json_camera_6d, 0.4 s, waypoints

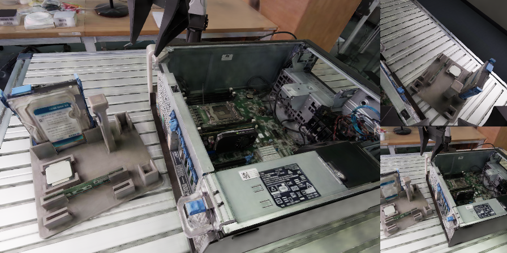R -73 -140 350, -47 88 2, -88 -47 8, 43. Camera 397, 11 -68 -73
{"arm": {"position": [-0.073, -0.140, 0.350], "rotation": [-0.079, -0.021, -0.997, -0.876, -0.475, 0.079], "gripper": 0.043}}

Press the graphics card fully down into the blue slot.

{"arm": {"position": [-0.110, -0.104, 0.358], "rotation": [-0.352, -0.211, -0.912, -0.672, -0.622, 0.403], "gripper": 0.043}}
